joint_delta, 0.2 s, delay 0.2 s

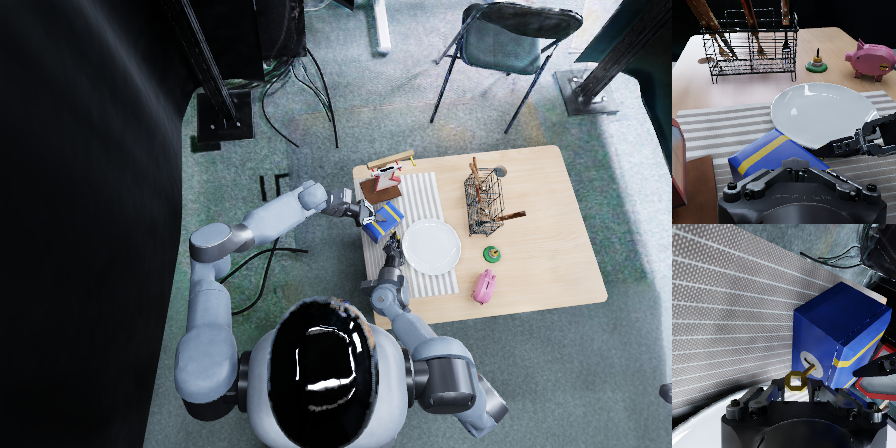R joints -76 64 0 100 -104 -31 -35, 428 -242 41, 82 -23 -53, 57 48 67, 23. L joints 4 -78 62 -54 -41 -1 41, 473 -200 80, -7 -82 -57, -100 9 0, 0. Camera 33 -9 1393, 31 -2 -95, -2 -100 1

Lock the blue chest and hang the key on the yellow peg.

R485514520502490513508477 L500500501500501503500500
